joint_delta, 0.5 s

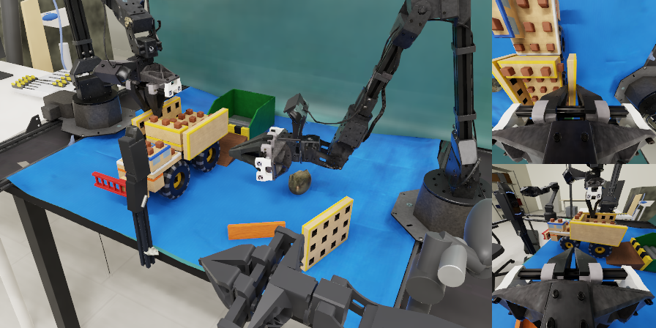R joints 16 15 57 1 -67 0, -115 -53 121, -26 96 -7, 96 26 0, 0. L joints -18 -7 27 0 69 72, -92 181 146, 0 -1 -100, 0 100 -1, 15. Camera -777 -448 546, 75 42 -51, 49 -87 0

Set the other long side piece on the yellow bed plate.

L505507492500500503485
